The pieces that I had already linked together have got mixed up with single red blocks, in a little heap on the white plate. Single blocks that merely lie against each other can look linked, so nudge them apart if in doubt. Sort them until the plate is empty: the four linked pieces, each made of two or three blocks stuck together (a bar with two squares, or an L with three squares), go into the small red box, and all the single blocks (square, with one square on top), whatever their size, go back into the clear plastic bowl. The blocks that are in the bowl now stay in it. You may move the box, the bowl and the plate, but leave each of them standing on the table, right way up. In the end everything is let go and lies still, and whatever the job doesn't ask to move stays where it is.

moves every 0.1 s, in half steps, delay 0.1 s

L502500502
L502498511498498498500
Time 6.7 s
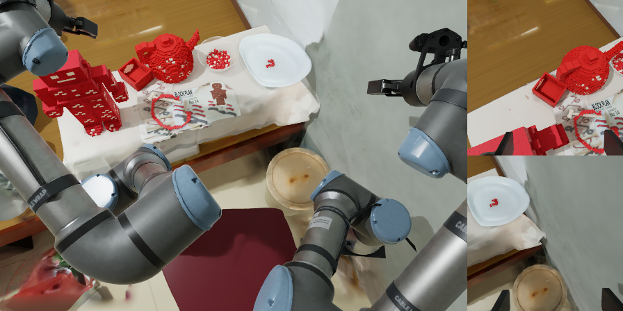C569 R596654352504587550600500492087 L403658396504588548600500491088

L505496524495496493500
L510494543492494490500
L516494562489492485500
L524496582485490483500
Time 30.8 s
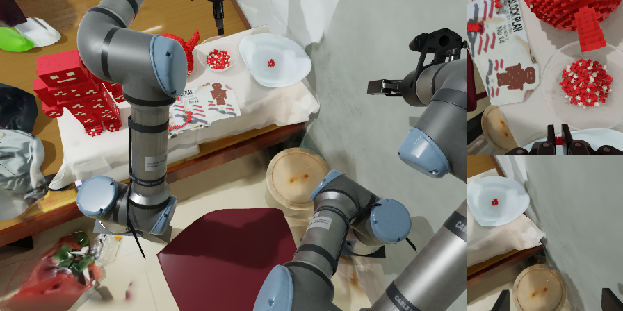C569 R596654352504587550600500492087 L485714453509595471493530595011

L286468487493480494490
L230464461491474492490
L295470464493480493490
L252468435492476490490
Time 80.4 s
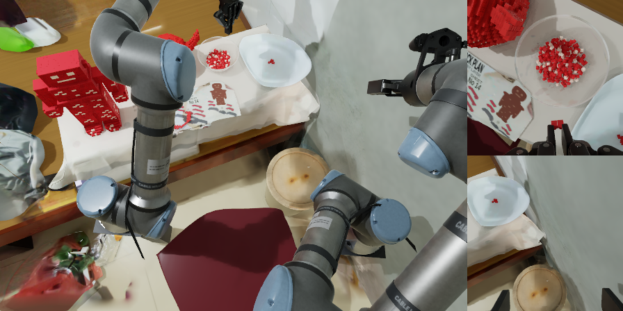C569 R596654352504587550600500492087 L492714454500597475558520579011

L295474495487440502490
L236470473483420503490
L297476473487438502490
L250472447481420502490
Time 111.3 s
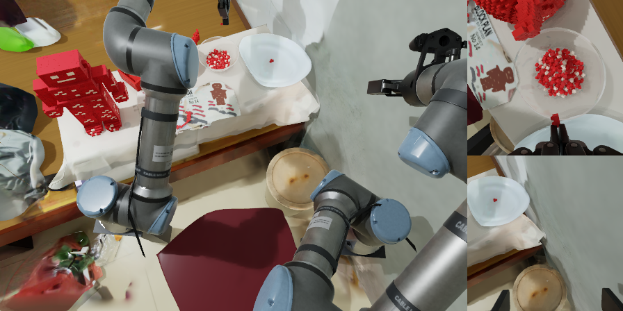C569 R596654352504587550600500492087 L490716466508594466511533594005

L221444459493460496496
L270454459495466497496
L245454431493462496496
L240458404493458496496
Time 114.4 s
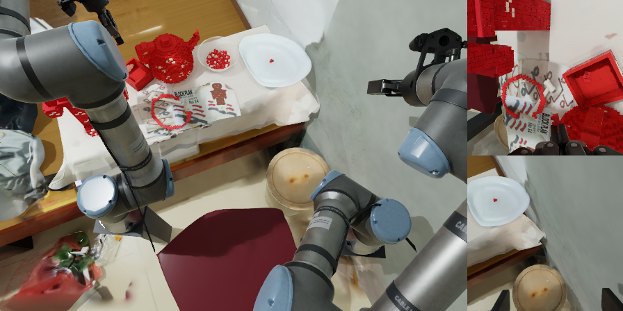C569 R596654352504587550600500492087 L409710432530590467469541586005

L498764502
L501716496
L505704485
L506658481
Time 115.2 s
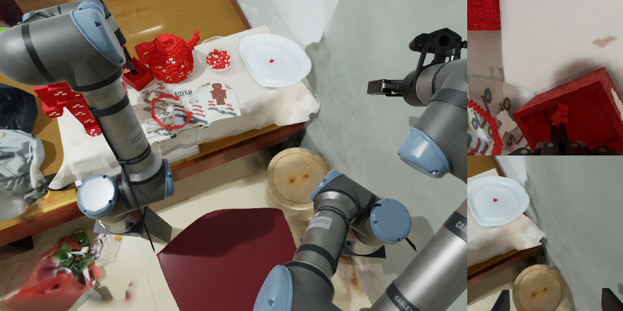C569 R596654352504587550600500492087 L409750431530590467469542586005

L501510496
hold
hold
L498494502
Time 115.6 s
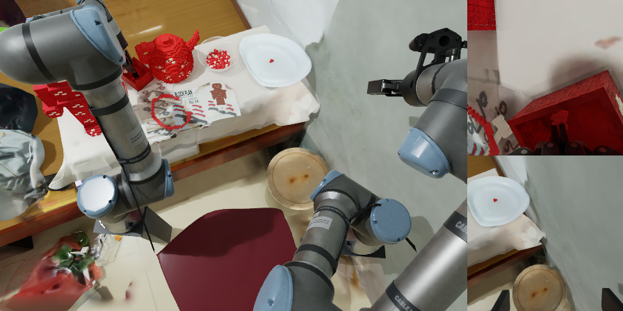C569 R596654352504587550600500492087 L409752431530590467469542585005

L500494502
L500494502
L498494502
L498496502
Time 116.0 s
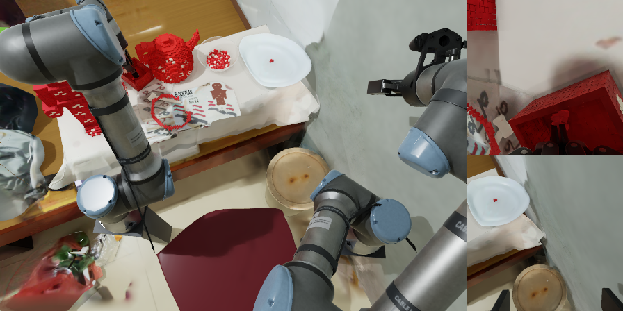C569 R596654352504587550600500492087 L409752431530589466469542585005

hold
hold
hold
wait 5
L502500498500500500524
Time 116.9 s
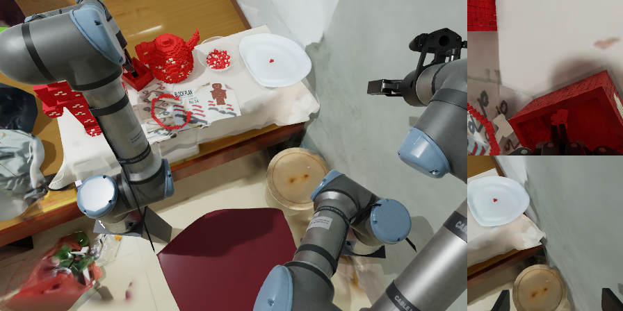C569 R596654352504587550600500492087 L409751431530590467469542586005

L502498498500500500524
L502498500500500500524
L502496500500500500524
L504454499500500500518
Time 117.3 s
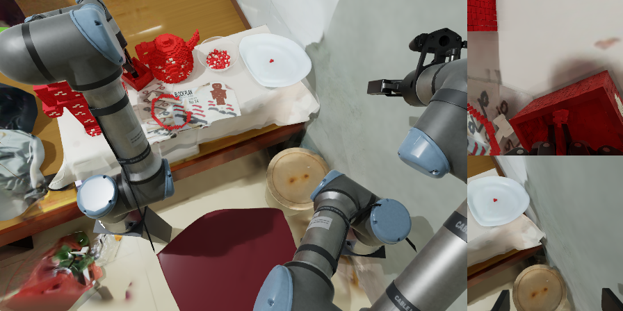C569 R596654352504587550600500492087 L409751431530590467469542586027

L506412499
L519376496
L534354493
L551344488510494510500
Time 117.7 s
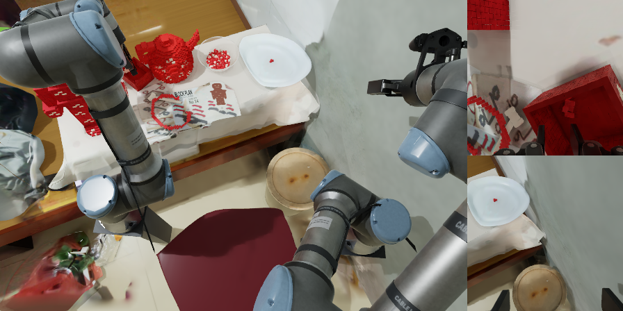C569 R596654352504587550600500492087 L410741430530590467469542585029

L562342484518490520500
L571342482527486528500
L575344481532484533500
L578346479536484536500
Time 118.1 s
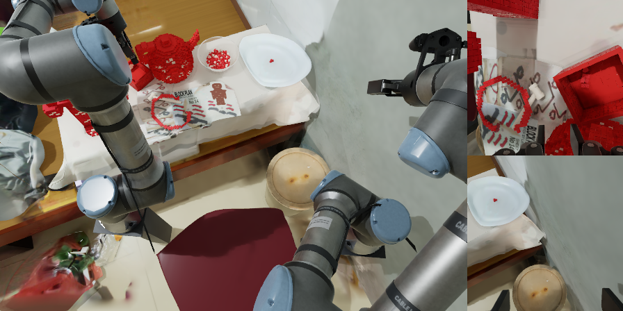C569 R596654352504587550600500492087 L418722429523594475463532587029

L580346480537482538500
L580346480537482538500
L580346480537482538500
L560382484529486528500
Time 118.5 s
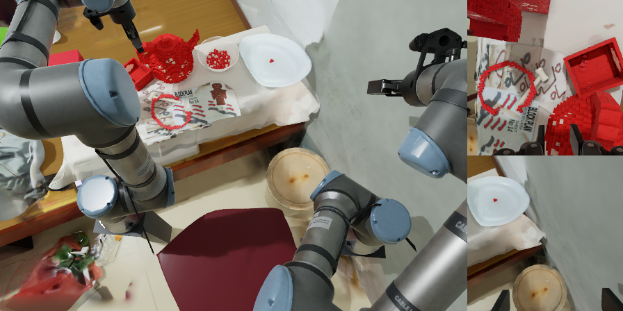C569 R596654352504587550600500492087 L427704427508599491453512587029

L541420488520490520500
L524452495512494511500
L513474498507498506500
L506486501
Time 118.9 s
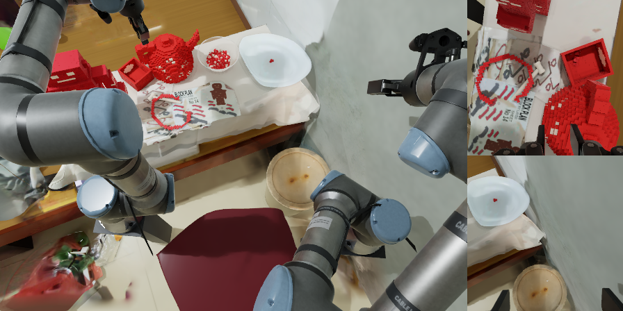C569 R596654352504587550600500492087 L432695425501600499449501586029

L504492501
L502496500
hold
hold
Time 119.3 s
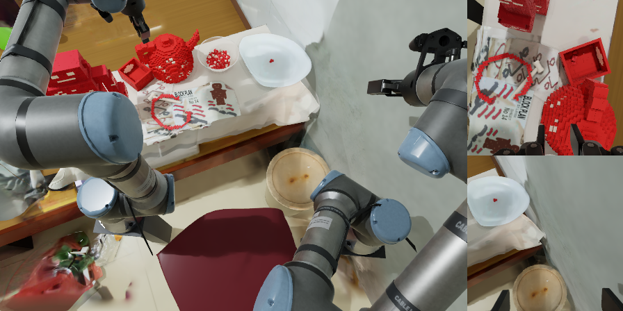C569 R596654352504587550600500492087 L432693425500600500449500586029

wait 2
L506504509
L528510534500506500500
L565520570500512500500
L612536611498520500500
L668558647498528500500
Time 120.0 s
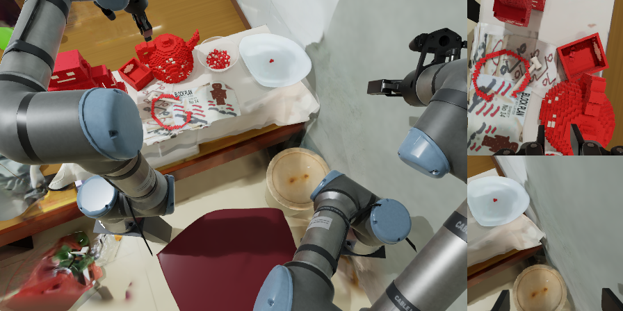C569 R596654352504587550600500492087 L437694430500600500452500587029

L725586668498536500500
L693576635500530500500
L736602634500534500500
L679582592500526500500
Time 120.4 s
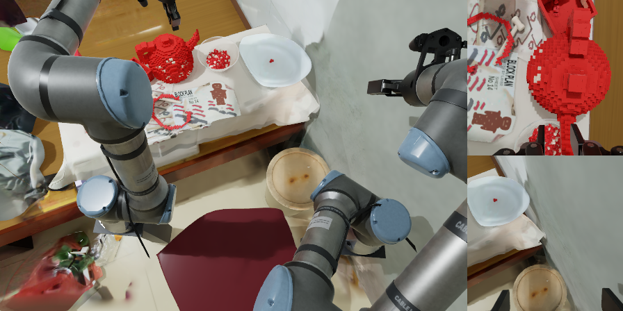C569 R596654352504587550600500492087 L460703449500600500464500593029

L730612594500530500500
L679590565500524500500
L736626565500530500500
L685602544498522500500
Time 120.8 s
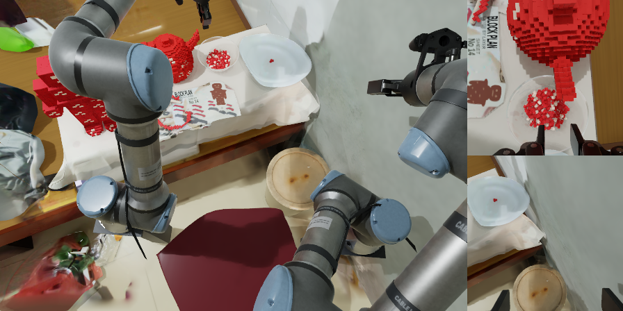C569 R596654352504587550600500492087 L484714459500600500475500597029

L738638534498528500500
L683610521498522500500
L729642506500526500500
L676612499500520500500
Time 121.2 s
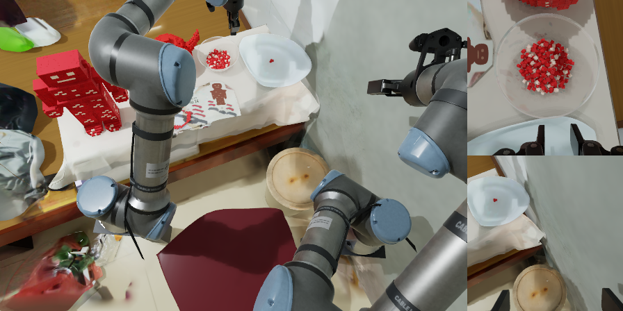C569 R596654352504587550600500492087 L509727463500600500485500599029

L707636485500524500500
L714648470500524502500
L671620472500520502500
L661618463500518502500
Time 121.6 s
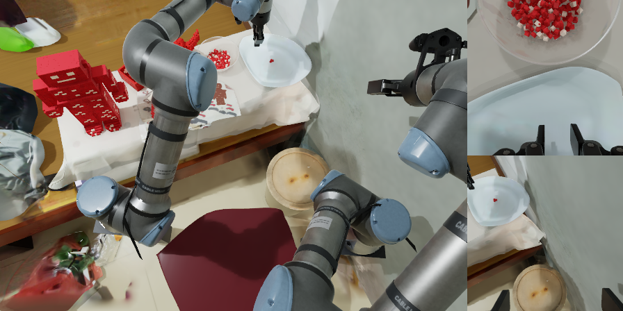C569 R596654352504587550600500492087 L533743462500600500495500600029

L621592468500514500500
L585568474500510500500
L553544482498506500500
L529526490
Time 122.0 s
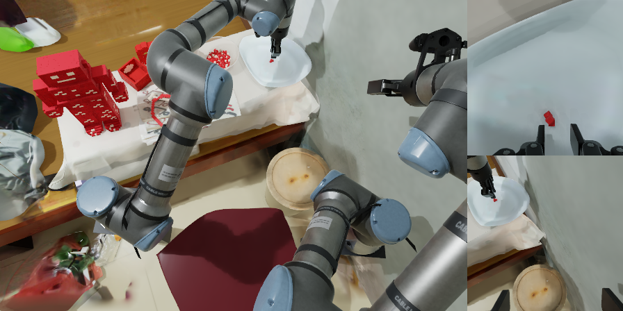C569 R596654352504587550600500492087 L547752459500600501500499600029

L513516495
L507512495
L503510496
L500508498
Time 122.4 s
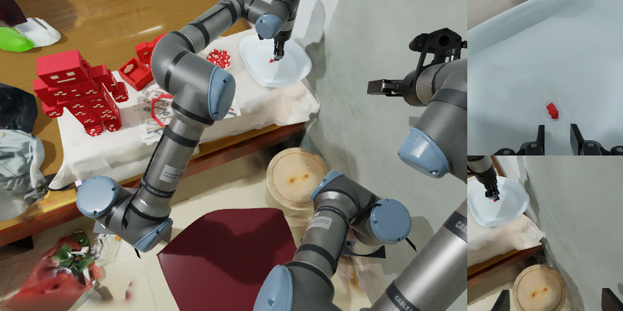C569 R596654352504587550600500492087 L549754458500600500501500600029

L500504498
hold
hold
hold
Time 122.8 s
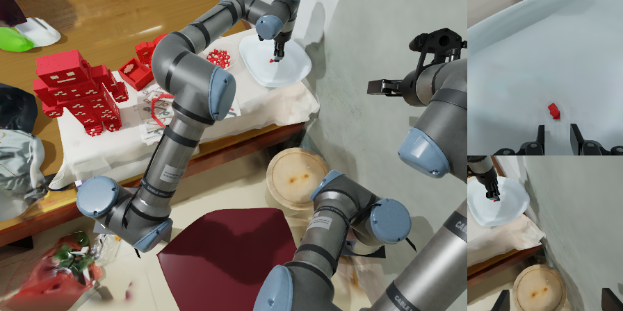C569 R596654352504587550600500492087 L549755458500600499501501600029

hold
L498498500502504500500
L496498499502512500500
L494498499502526500500
L492496498502542500500
L492492498500558500500
L488492498500570500500
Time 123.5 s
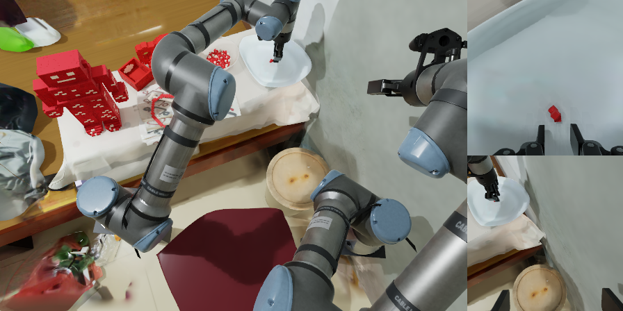C569 R596654352504587550600500492087 L548755457500600500513500599029

L487492495500578500500
L485492495500580500500
L487492495500580498500
L488492498500574498500
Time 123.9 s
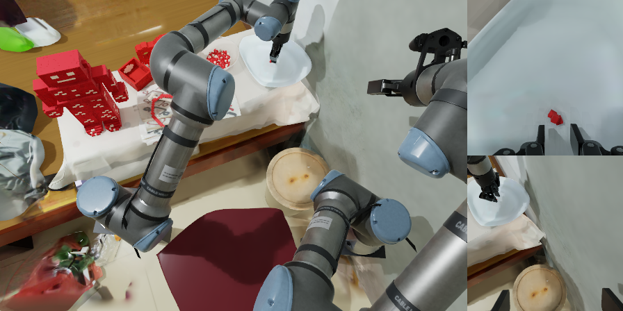C569 R596654352504587550600500492087 L547755457500600499544501590029

L488492498500562498500
L492492498500548500500
L494492499502530500500
L496492501502518500500
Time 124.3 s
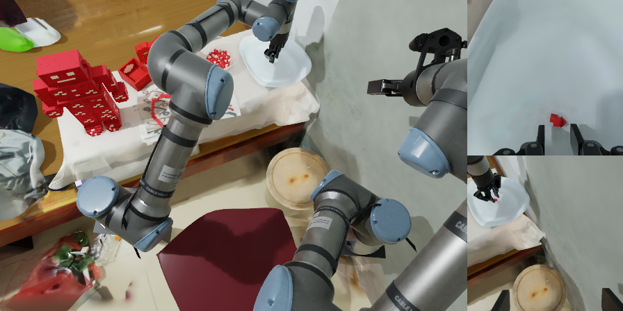C569 R596654352504587550600500492087 L546755456500600499565501576029

L498494502502510500500
L500494502
L500494502
L500494502
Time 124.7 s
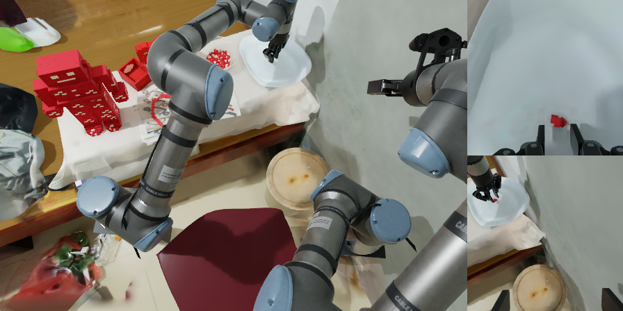C569 R596654352504587550600500492087 L545755456500600500568501573029

L500496500
hold
hold
hold
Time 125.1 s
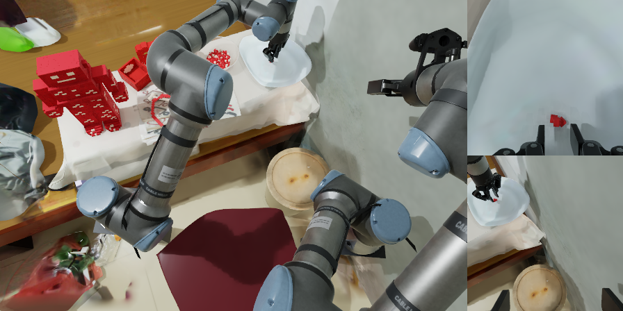C569 R596654352504587550600500492087 L545754456500600500568500573029

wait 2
L500502500500498500485
L500504500500498500485
L500506500500500500485
L500508500
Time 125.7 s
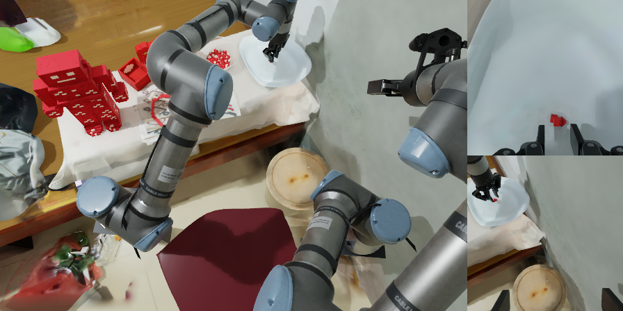C569 R596654352504587550600500492087 L545754456500600500567500574022

L500510500500500500492
L500512500
L500512500
L500514500
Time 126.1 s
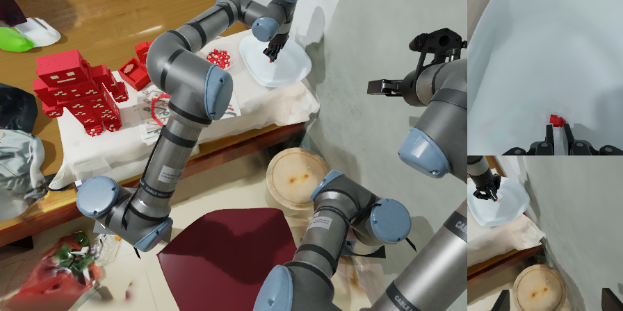C569 R596654352504587550600500492087 L545754456500600501567500574013

L498514500
L498516498
L498516498
L498516500
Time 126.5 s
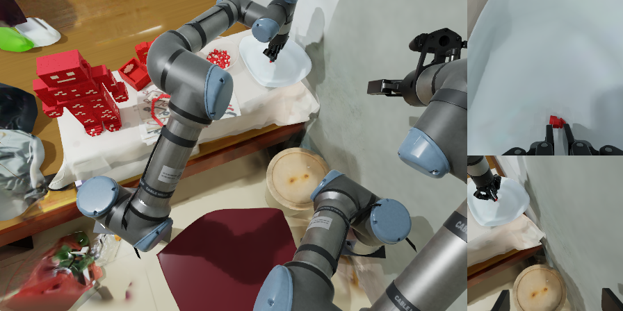C569 R596654352504587550600500492087 L545755456500600501567500574013

L498516500
L498516500
L498514500
L498512500
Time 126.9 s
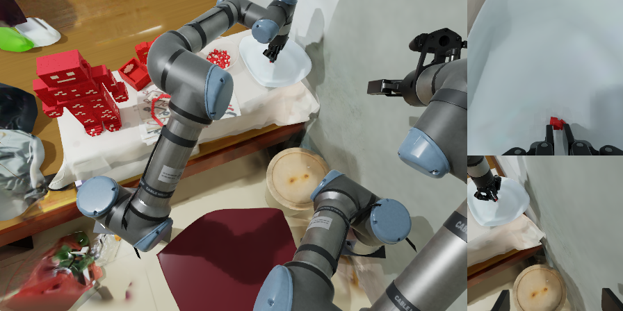C569 R596654352504587550600500492087 L545756456500600501567500574013

L498510500
L498508500
L498506500
L500504500
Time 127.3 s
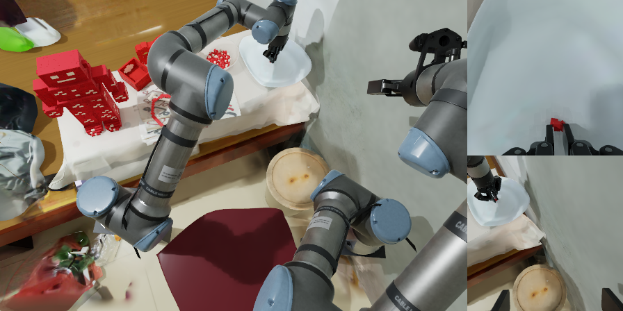C569 R596654352504587550600500492087 L545757456500600500567500574013

hold
hold
hold
hold
